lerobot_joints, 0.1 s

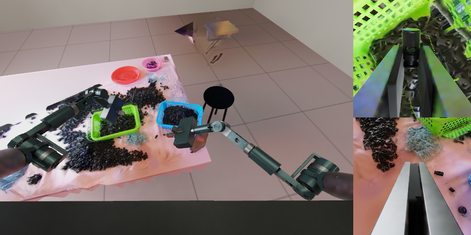R joints -66 82 47 -69 65 47 -60, 519 39 192, 20 76 -61, 97 -25 0, 0. L joints -128 -82 127 -43 -41 59 93, 696 342 115, 18 -26 -95, -94 24 -25, 10. Torso joints 115. Base. Camera 109 1 911, 59 0 -80, 0 -100 0
{"right_j1.pos": -66.3, "right_j2.pos": 82.1, "right_j3.pos": 46.7, "right_j4.pos": -69.2, "right_j5.pos": 65.2, "right_j6.pos": 46.7, "right_j7.pos": -60.0, "right_grip.pos": 0, "left_j1.pos": -128.3, "left_j2.pos": -82.1, "left_j3.pos": 126.6, "left_j4.pos": -42.6, "left_j5.pos": -41.2, "left_j6.pos": 59.3, "left_j7.pos": 93.0, "left_grip.pos": 12, "t1.pos": 115.1, "forward.pos": 0.0, "left.pos": 0.0, "turn_left.pos": 0.0}

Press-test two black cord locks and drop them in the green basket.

{"right_j1.pos": -66.9, "right_j2.pos": 80.4, "right_j3.pos": 46.7, "right_j4.pos": -71.2, "right_j5.pos": 65.6, "right_j6.pos": 47.2, "right_j7.pos": -59.6, "right_grip.pos": 0, "left_j1.pos": -131.0, "left_j2.pos": -85.5, "left_j3.pos": 126.6, "left_j4.pos": -30.8, "left_j5.pos": -41.2, "left_j6.pos": 52.5, "left_j7.pos": 98.1, "left_grip.pos": 4, "t1.pos": 115.1, "forward.pos": 0.0, "left.pos": 0.0, "turn_left.pos": 0.0}
